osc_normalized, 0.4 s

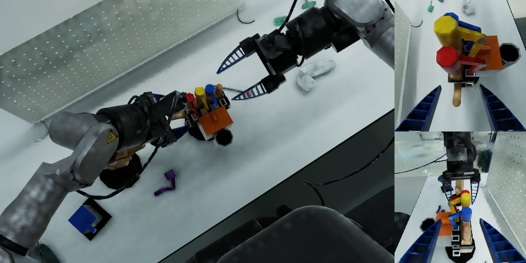R 382 -195 248, 6 94 -34, 100 -7 -1, 66. L 397 -64 180, -3 -66 -75, -100 8 -3, 65. Camera 189 9 1055, 17 -10 -98, -53 -85 0

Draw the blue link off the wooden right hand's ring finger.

[0.000, 0.123, -0.129, -0.010, 0.003, -0.014, -0.31, -0.004, 0.002, -0.004, 0.004, 0.003, -0.002, -0.30]
